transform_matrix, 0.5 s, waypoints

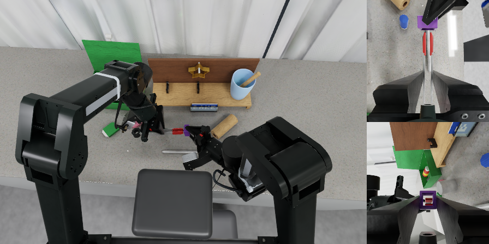R 333 -19 138, 64 70 -31, -26 -19 -95, 25. L 340 68 128, -27 -39 -88, -96 8 25, 16. Camera 90 -10 814, 37 2 -93, 0 -100 -2
right matrix: 0.720 -0.258 0.644 0.333 -0.691 -0.186 0.698 -0.019 -0.060 -0.948 -0.312 0.138; gripper: 0.025
left matrix: 0.025 -0.964 -0.265 0.340 -0.917 0.083 -0.390 0.068 0.398 0.253 -0.882 0.128; gripper: 0.016

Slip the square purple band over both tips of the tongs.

right matrix: 0.721 -0.264 0.641 0.332 -0.690 -0.189 0.698 -0.010 -0.063 -0.946 -0.319 0.134; gripper: 0.012
left matrix: 0.024 -0.964 -0.265 0.339 -0.917 0.084 -0.391 0.068 0.399 0.252 -0.882 0.128; gripper: 0.000
